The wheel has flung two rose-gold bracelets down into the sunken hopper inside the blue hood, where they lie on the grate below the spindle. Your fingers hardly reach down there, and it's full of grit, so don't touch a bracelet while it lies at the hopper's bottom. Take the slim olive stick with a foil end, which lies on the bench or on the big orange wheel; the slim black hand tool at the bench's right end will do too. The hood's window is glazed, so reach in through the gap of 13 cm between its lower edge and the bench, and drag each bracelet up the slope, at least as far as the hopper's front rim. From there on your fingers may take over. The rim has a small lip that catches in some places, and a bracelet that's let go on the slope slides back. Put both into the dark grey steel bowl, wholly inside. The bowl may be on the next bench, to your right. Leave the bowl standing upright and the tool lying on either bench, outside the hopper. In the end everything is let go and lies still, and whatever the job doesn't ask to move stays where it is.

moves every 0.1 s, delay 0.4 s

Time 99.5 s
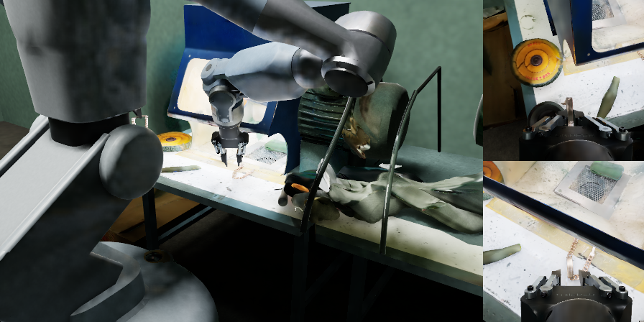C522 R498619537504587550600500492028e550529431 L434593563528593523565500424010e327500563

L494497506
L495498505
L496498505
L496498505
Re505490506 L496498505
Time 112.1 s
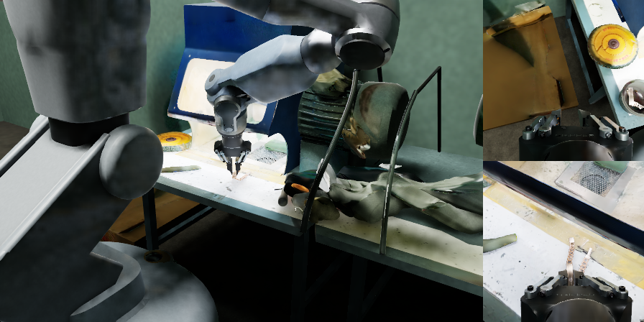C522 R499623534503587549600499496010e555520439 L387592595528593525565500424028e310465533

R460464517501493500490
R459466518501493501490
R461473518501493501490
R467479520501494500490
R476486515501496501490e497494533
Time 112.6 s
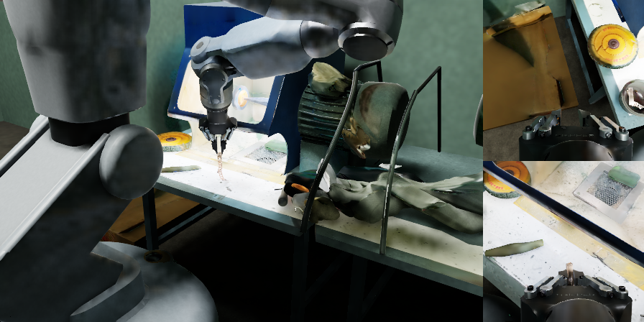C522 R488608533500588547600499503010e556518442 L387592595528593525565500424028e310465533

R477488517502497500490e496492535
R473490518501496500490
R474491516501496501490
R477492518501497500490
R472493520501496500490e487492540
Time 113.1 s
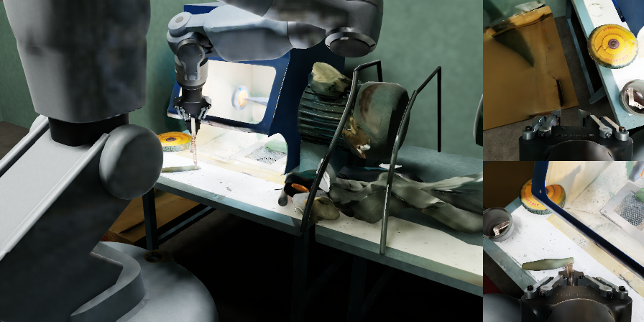C522 R471598541495589546599500512010e553519460 L387592595528593525565500424028e310465533

R474493520502496500490e488487538
R476493519501496500490
R471493519500496500490
R474492520501497500490
R474493520502497501490e483490530
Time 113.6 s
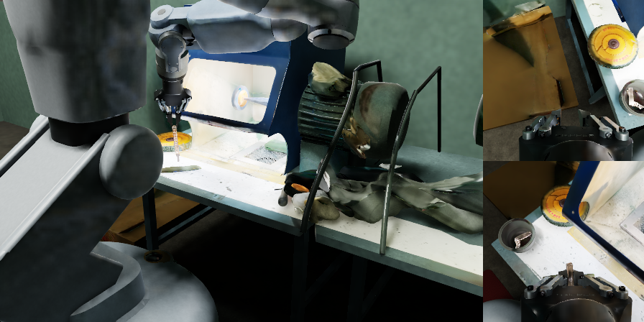C522 R458595548491589546598500519010e547519478 L387592595528593525565500424028e310465533

R472493521501497501490e481487531
R475493518501496500490
R475493519501496500490
R473493519501497500490
R473492518501497501490
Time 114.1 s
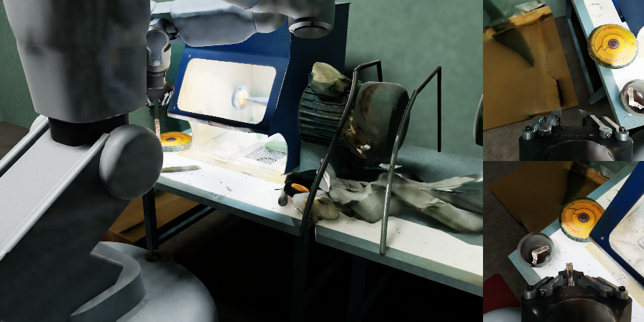C522 R444593556488589545597500525010e538516493 L387592595528593525565500424028e310465533

R485495511e489490514
R488495510e491488512
R487495510501498500490
R486495509
R489496508
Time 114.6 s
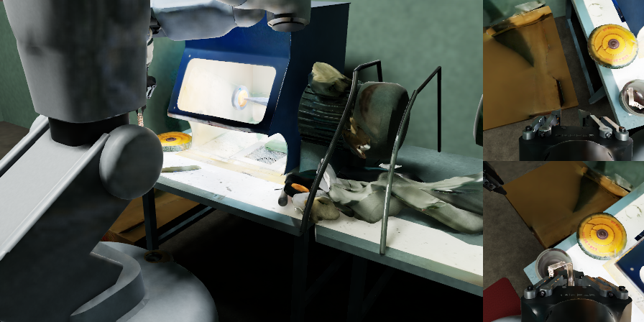C522 R432592564486589544595500531010e529514504 L387592595528593525565500424028e310465533

R490496507501499501490
R492496506
R492496505e495494505
R491495505501498501490e495493506
R493496505
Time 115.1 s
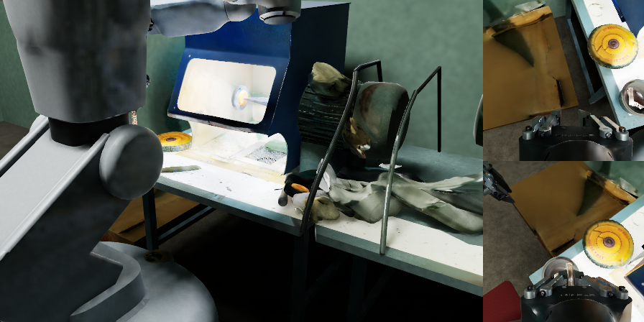C522 R427591567485589544595499532010e524511509 L387592595528593525565500424028e310465533

R494497504
R494497503
R496497502
R497497501
R497497501
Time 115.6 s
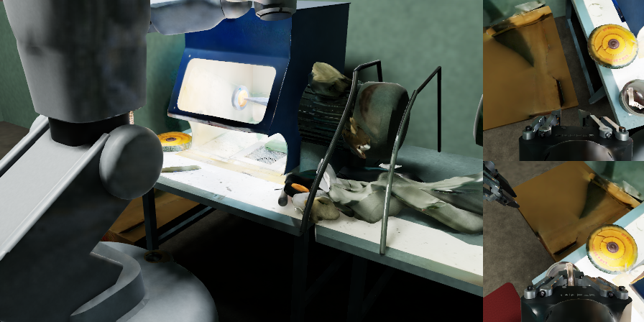C522 R424590569484588544594499534010e522510511 L387592595528593525565500424028e310465533

R497497501
R498498501
R498499500
hold
hold
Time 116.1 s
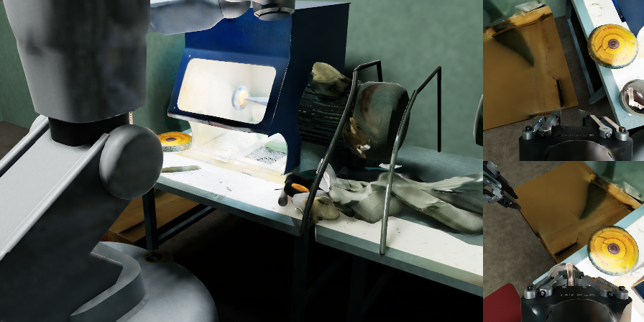C522 R423590569484588544594500534010e521510511 L387592595528593525565500424028e310465533

R499509500
R499520500
R501528498
R502528499
R501527499
R502527499
R501527499e497522493
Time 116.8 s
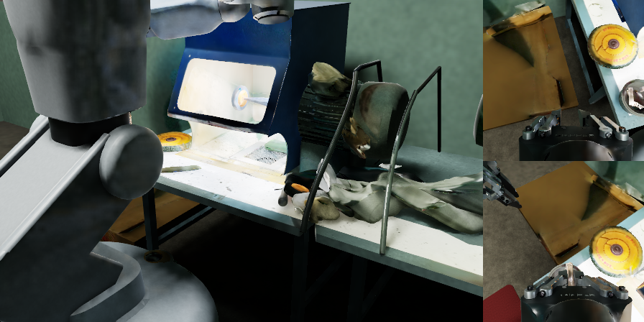C522 R422594570483588545594500535010e521512511 L387592595528593525565500424028e310465533

R502527499e496524492
R501528497
R503528499
R502528499
R502528499e495521491
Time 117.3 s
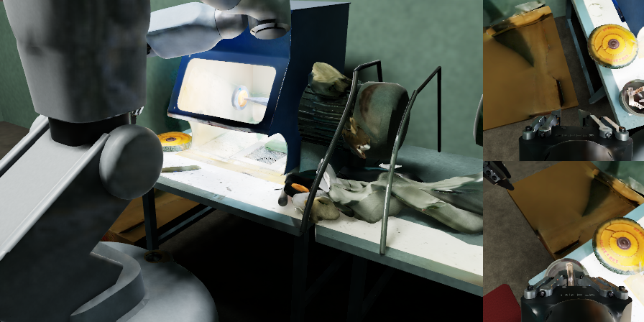C522 R422606570483587545594500535010e519519509 L387592595528593525565500424028e310465533

R502519498499500499518e497517492
R502509497498501500518
R502501500499501500515
R502501500500500500505
R502502500
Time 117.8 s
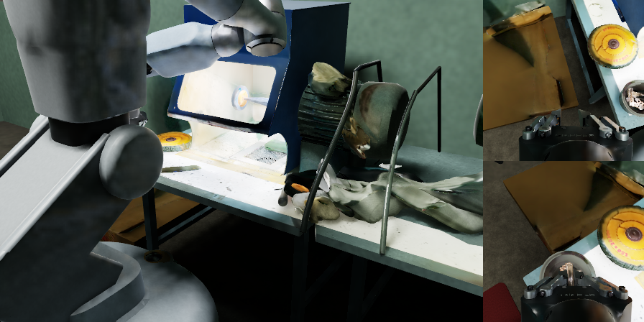C522 R422618570484588545594499535011e517527507 L387592595528593525565500424028e310465533

R502502499
hold
R501489499
R500477499
R500467500
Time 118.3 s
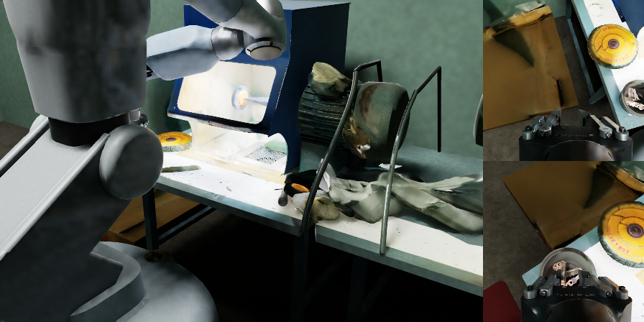C522 R422619570484588545594500535027e517529506 L387592595528593525565500424028e310465533

R502466496
R506463489
R508460483
R508459480
R508460479
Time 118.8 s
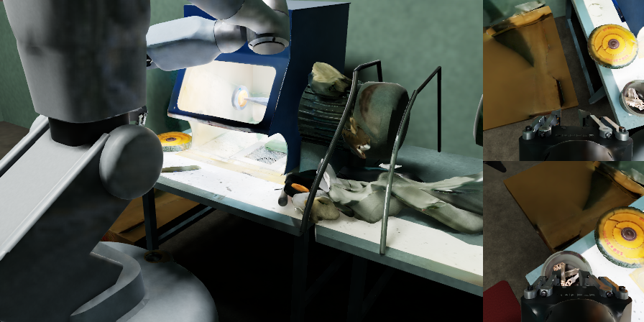C522 R423611569484588544594500534027e520525506 L387592595528593525565500424028e310465533

R504475488
R500490497
hold
hold
hold
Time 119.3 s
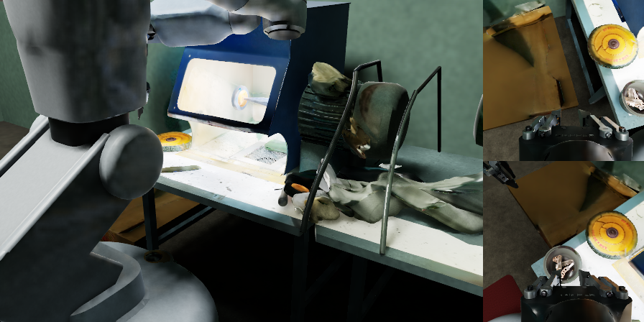C522 R428593560484588544594500534027e527518504 L387592595528593525565500424028e310465533

hold
hold
hold
hold
hold
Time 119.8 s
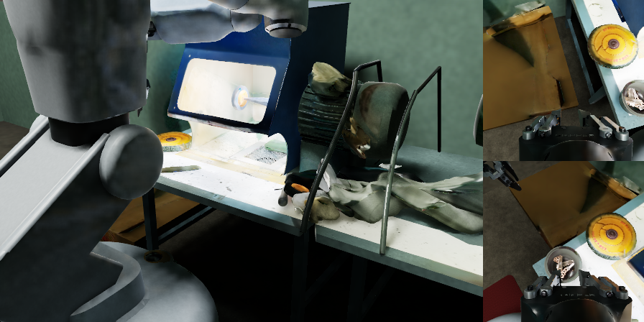C522 R428592560484588545594500535027e528517503 L387592595528593525565500424028e310465533

hold
hold
hold
hold
hold
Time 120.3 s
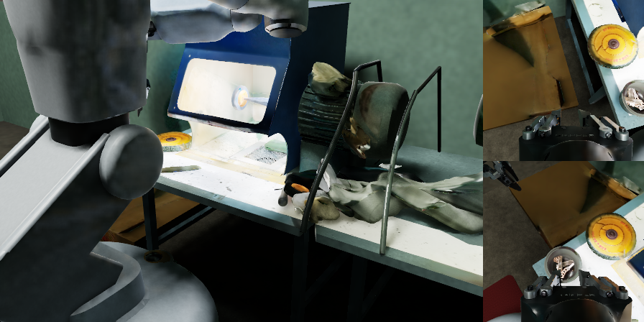C522 R428592560484588545594500535027e528517503 L387592595528593525565500424028e310465533

hold
hold
hold
hold
hold
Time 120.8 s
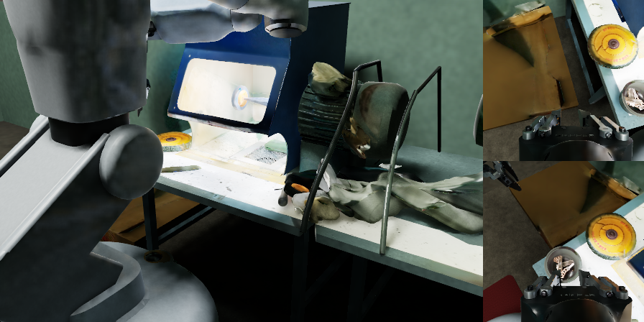C522 R428592560484588545594500535027e528517503 L387592595528593525565500424028e310465533

done
